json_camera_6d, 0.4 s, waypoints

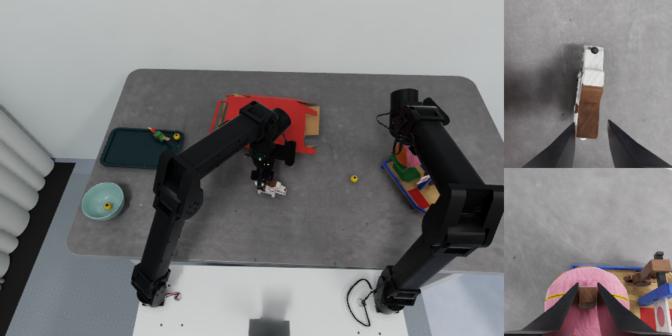R 474 -76 863, 65 9 75, 40 80 -45, 13. L 39 28 898, 13 58 80, -16 81 -56, 24. Camera 872, -1 -53 -85
{"right": {"position": [0.474, -0.076, 0.863], "rotation": [0.644, -0.595, -0.481, 0.403, 0.798, -0.448], "gripper": 0.013}, "left": {"position": [0.039, 0.028, 0.898], "rotation": [0.979, 0.054, -0.194, -0.157, 0.811, -0.563], "gripper": 0.024}}

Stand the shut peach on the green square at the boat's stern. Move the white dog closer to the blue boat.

{"right": {"position": [0.486, -0.075, 0.852], "rotation": [0.593, -0.605, -0.532, 0.365, 0.790, -0.492], "gripper": 0.000}, "left": {"position": [0.039, 0.021, 0.891], "rotation": [0.937, -0.261, -0.233, 0.046, 0.753, -0.656], "gripper": 0.007}}
